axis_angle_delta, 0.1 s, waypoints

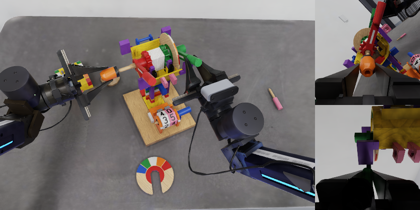R 375 -89 281, 88 42 24, -43 90 1, 18. L 361 115 240, 43 -90 0, -63 -30 -71, 27. Camera 8 -2 700, 51 -2 -86, 0 -100 2

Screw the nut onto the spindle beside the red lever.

right position: 0.0 0.0 0.0; rotation: 0.18 0.11 -0.98 0.4; gripper: 0.0
left position: 0.5 -1.1 0.0; rotation: 0.64 -0.68 0.37 0.8; gripper: 0.0
